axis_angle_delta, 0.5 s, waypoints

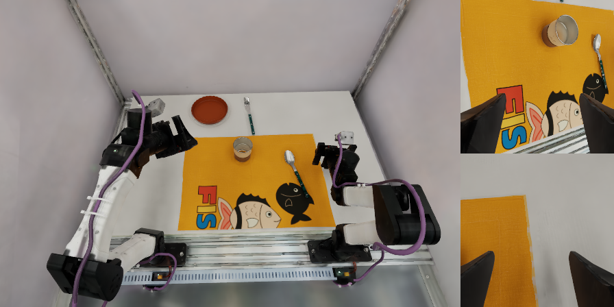R 348 -323 101, 96 -10 -25, -11 -99 0, 78. L 274 196 271, 71 -40 -58, -8 -87 49, 77. Camera -190 50 916, 55 0 -83, -2 -100 -1

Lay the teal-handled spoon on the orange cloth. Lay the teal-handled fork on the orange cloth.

right position: -5.9 4.4 2.9; rotation: -0.06 0.87 0.50 19.4; gripper: 4.6
left position: 6.2 -5.5 -2.0; rotation: 0.71 -0.58 0.39 8.3; gripper: 4.6
